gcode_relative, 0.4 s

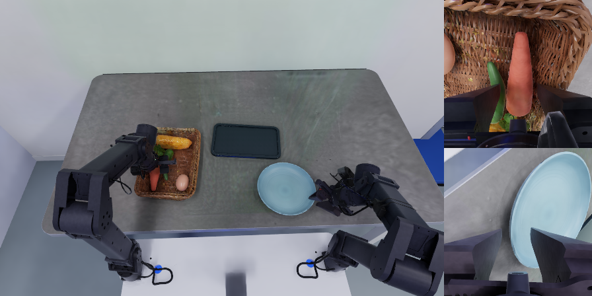R 184 -277 45, 30 49 -82, 44 69 57, 35. L 316 262 50, 27 0 -96, -3 100 0, 47. Camera -163 44 877, 56 -2 -83, -4 -100 0

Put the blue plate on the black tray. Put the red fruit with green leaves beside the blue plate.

T1 G91 G1 X4.5 Y5.7 Z-10.7 A-0.1 B0.0 C0.3 S0.0
T2 G91 G1 X-0.7 Y0.3 Z-10.7 A-0.3 B-0.3 C0.3 S4.1
